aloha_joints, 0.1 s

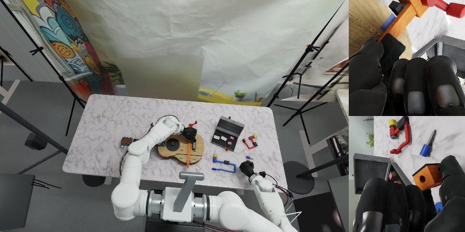R joints -143 -29 106 -96 -123 5 -23, 331 -485 71, 34 -37 -86, -73 -69 0, 28, tips 18 -133 209, 30 -157 194, 12 -122 113, 25 -126 115, 25 -115 98. L joints 27 -84 -6 -38 113 -34 51, 517 -69 88, 15 3 -99, -3 -100 -3, 15, tips -9 153 187, 1 165 190, -9 130 109, -4 126 98, 9 126 85. Camera -80 13 1416, 50 3 -87, 7 -100 0
[0.474, -1.470, -0.097, -0.656, 1.974, -0.587, 0.886, 0.17, -0.009, 0.153, 0.187, 0.001, 0.165, 0.190, -0.009, 0.130, 0.109, -0.004, 0.126, 0.098, 0.009, 0.126, 0.085, -2.504, -0.503, 1.849, -1.679, -2.153, 0.087, -0.406, 0.30, 0.018, -0.133, 0.209, 0.030, -0.157, 0.194, 0.012, -0.122, 0.113, 0.025, -0.126, 0.115, 0.025, -0.115, 0.098]

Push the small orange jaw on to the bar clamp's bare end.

[0.474, -1.470, -0.097, -0.656, 1.974, -0.587, 0.886, 0.00, -0.009, 0.154, 0.187, 0.001, 0.166, 0.190, -0.009, 0.130, 0.109, -0.004, 0.126, 0.098, 0.009, 0.126, 0.085, -2.562, -0.507, 1.864, -1.770, -2.193, 0.085, -0.384, 0.00, 0.018, -0.133, 0.209, 0.030, -0.157, 0.194, 0.012, -0.122, 0.113, 0.025, -0.126, 0.115, 0.025, -0.115, 0.098]
